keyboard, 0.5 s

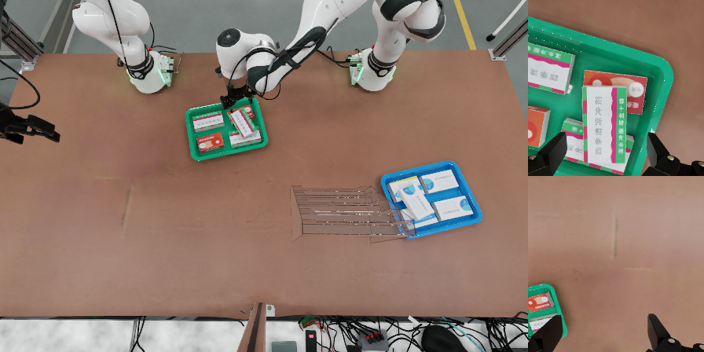R -581 600 315, 1 100 8, -100 1 -4, 89. L -107 922 631, 1 100 2, 87 -2 50, 85. Camera 1052, -1 94 34, 100 1 0

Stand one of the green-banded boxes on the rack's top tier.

L> f3 x1
